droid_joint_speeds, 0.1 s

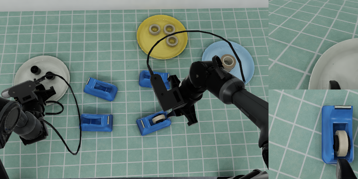R joints 24 91 -52 22 54 -101, 221 -129 99, -12 34 -93, 94 33 0, 23. L joints -18 110 -18 -40 -63 -3, 334 311 27, 81 36 -46, 40 -91 -1, 41. Camera -1 0 858, 35 -3 -93, -3 -100 3

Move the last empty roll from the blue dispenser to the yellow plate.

[0.00, 0.00, 0.00, 0.00, 0.00, 0.00, 0.78, 0.02, 0.00, 0.01, 0.02, -0.01, -0.01, 0.58]
